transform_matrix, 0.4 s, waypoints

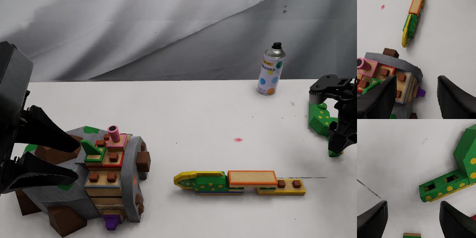R 377 -349 72, 1 -1 -100, 67 -74 1, 55. L 215 142 233, 23 -60 -77, -97 -23 -11, 43. Camera 27 -15 471, 73 4 -68, 0 -100 -5
right matrix: 0.742 0.670 0.013 0.377 0.670 -0.742 -0.008 -0.349 0.004 0.015 -1.000 0.072; gripper: 0.055
left matrix: 0.111 -0.968 0.227 0.215 -0.770 -0.228 -0.595 0.142 0.628 -0.109 -0.771 0.233; gripper: 0.043

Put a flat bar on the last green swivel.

right matrix: 0.851 0.526 0.002 0.374 0.526 -0.851 0.003 -0.401 0.003 -0.002 -1.000 0.071; gripper: 0.056
left gripper: 0.044
